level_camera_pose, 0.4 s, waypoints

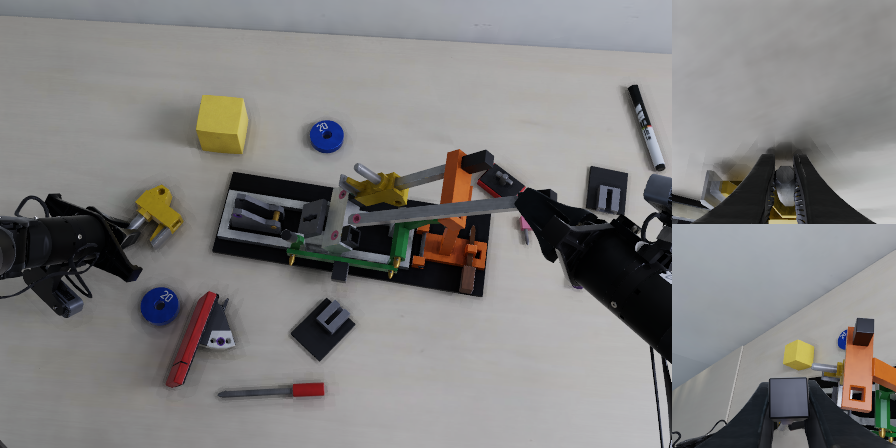R 191 630 298, -54 32 78, 61 79 9, 17. L -292 934 400, 38 82 43, -75 1 66, 12. Camera 951, 0 91 41, 100 0 0
R548658325446532578561579509017 L427733350538582543425501566012

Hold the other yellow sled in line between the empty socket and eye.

R551654325447531579558581506000 L427730350538582543424500566000
